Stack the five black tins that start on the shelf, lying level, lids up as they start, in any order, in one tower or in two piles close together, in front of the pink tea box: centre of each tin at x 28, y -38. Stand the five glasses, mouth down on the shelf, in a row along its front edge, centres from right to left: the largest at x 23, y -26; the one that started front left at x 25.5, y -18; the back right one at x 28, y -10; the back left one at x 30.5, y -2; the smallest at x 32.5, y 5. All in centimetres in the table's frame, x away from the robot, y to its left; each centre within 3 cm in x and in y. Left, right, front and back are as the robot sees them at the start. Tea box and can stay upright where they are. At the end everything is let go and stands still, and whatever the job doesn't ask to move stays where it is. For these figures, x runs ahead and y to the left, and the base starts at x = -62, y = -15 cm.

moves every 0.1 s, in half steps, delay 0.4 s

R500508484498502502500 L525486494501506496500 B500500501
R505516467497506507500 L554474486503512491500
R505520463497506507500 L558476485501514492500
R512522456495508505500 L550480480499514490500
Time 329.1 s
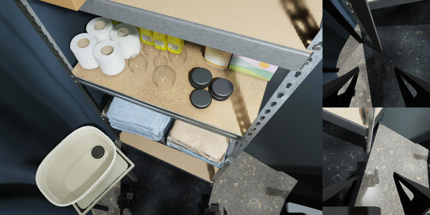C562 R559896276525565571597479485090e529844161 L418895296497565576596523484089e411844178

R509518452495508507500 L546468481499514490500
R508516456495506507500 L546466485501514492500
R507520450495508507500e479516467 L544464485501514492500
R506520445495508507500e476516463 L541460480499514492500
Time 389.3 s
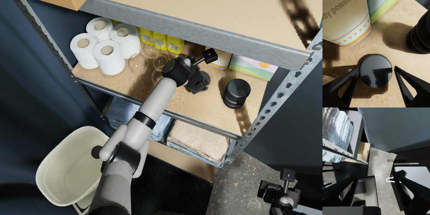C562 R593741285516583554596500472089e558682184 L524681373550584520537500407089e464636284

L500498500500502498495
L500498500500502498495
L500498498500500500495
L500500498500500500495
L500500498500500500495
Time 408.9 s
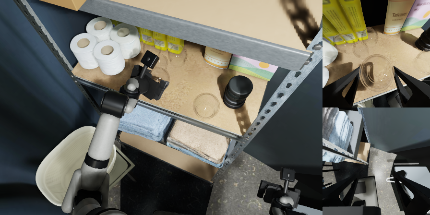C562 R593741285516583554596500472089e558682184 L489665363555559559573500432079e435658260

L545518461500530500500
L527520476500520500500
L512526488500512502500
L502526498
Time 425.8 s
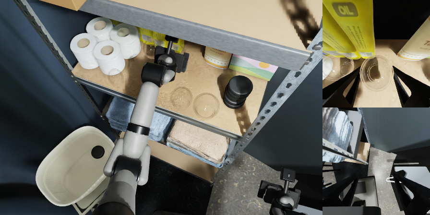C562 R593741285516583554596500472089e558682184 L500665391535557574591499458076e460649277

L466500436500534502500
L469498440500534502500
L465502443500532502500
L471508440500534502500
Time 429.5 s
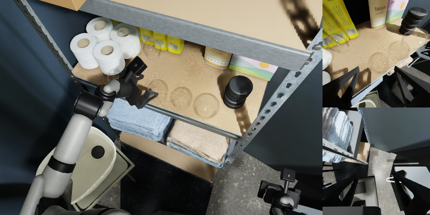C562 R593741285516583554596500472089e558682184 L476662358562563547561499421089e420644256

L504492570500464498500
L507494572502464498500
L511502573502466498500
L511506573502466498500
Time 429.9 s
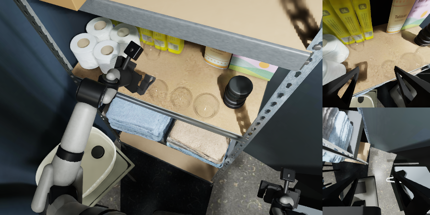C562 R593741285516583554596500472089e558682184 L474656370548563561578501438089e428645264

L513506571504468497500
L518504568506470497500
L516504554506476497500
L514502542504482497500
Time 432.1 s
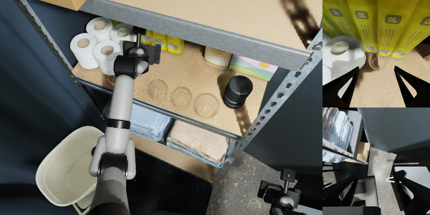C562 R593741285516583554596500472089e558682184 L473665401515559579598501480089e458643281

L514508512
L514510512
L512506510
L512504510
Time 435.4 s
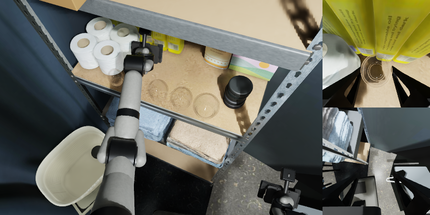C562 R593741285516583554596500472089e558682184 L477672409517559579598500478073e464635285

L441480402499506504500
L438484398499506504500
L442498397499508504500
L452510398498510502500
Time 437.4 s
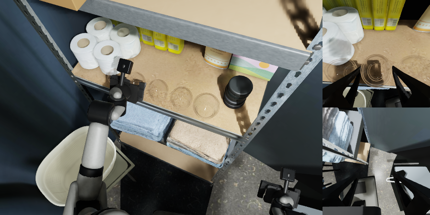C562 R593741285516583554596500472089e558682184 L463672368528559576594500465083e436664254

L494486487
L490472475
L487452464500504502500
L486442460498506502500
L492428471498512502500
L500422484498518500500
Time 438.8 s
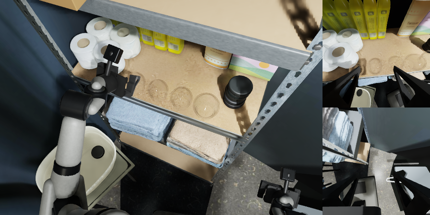C562 R593741285516583554596500472089e558682184 L461650362539558571588500452084e426653256

hold
hold
hold
hold
hold
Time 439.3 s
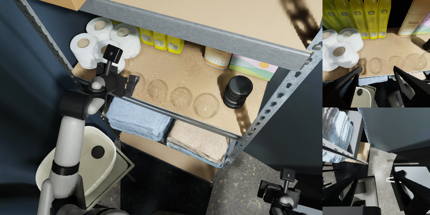C562 R593741285516583554596500472089e558682184 L460650362539559571588500452084e425652256

hold
hold
hold
hold
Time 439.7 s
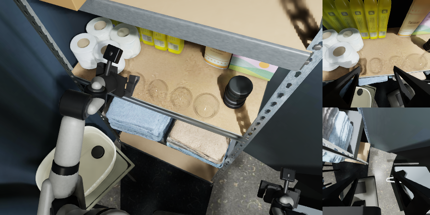C562 R593741285516583554596500472089e558682184 L460650362539559571588501452084e425652256

hold
hold
hold
hold
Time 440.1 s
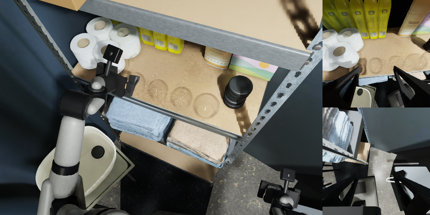C562 R593741285516583554596500472089e558682184 L460650362539559571588501452084e425652256

done
